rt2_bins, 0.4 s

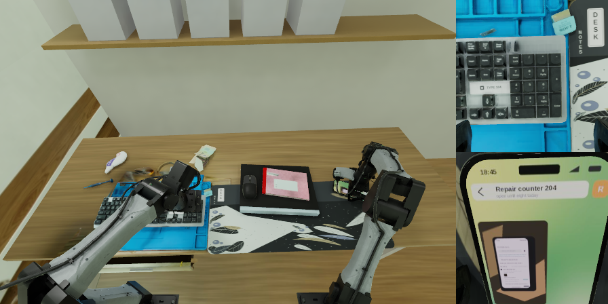R 410 -513 14, -1 0 -100, 91 -42 -1, 97. L 285 176 167, 42 0 -91, -1 -100 0, 83. Camera -51 12 806, 66 1 -75, -1 -100 -2

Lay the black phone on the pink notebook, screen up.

0 128 128 128 129 128 128 87 128 128 129 127 127 127 36
